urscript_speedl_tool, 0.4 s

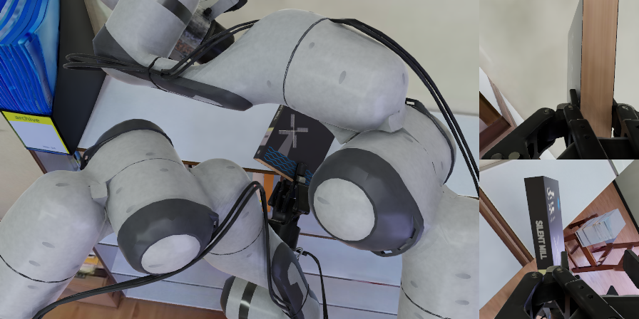R 56 669 601, 76 65 -9, 48 -64 -60, 60. L 119 848 532, 25 -45 85, 40 -75 -52, 28. Camera 1210, 0 84 55, 100 0 0

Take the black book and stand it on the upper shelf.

speedl(in_tool([-0.024, -0.037, 0.046, -0.06, -0.04, -0.04]), a=5) # right
rq_move(84) # right
speedl(in_tool([-0.006, 0.002, 0.003, -0.02, -0.01, 0.01]), a=5) # left
rq_move(254) # left
